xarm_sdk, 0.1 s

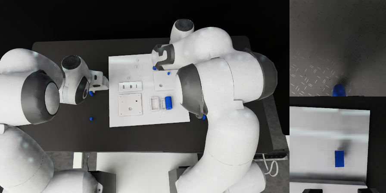R 555 -200 82, 1 0 -100, 8 -100 0, 31. L 436 223 51, 0 0 -100, 3 -100 0, 15. Camera 15 -39 1057, 35 0 -94, -4 -100 -1
right.set_servo_cartesian([555.0, -200.2, 82.4, 179.8, -0.3, 4.8])
right.set_gripper_position(332)
left.set_servo_cartesian([435.6, 222.8, 50.7, -179.9, -0.1, 1.9])
left.set_gripper_position(161)

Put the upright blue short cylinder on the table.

right.set_servo_cartesian([583.9, -198.0, 60.4, 180.2, 0.0, 5.9])
right.set_gripper_position(346)
left.set_servo_cartesian([437.6, 223.0, 38.7, -179.9, 0.1, 2.1])
left.set_gripper_position(0)
